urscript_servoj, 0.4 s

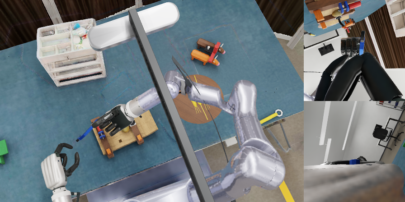R joints 56 -106 70 -81 84 52 293, 330 141 213, 3 94 33, 30 31 -90, 9, tips -11 100 105, -30 106 137, -31 74 86, -43 74 67, -58 71 57. L joints -10 -95 14 -101 83 105 1, 282 224 180, 45 -87 -21, 86 36 36, 19, tips 19 97 113, 44 110 139, 34 77 77, 47 83 63, 62 81 51. Camera -24 59 1262, 33 -12 -94, -35 -94 0
servoj([0.9753, -1.8580, 1.2144, -1.4138, 1.4618, 0.9081, 5.1177]) # right
rq_move(232) # right
set_thumb([-0.011, 0.100, 0.105]) # right
set_index([-0.030, 0.106, 0.137]) # right
set_middle([-0.031, 0.074, 0.086]) # right
set_ring([-0.043, 0.074, 0.067]) # right
set_little([-0.058, 0.071, 0.057]) # right
servoj([-0.1774, -1.6543, 0.2404, -1.7651, 1.4424, 1.8395, 0.0136]) # left
rq_move(204) # left
set_thumb([0.019, 0.097, 0.113]) # left
set_index([0.044, 0.110, 0.139]) # left
set_middle([0.034, 0.077, 0.077]) # left
set_ring([0.047, 0.083, 0.063]) # left
set_little([0.062, 0.081, 0.051]) # left

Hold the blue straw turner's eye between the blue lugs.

servoj([0.8817, -1.9152, 1.1602, -1.5887, 1.2381, 0.8750, 5.4333]) # right
rq_move(255) # right
set_thumb([-0.011, 0.099, 0.106]) # right
rq_move(188) # left
set_index([0.043, 0.110, 0.139]) # left
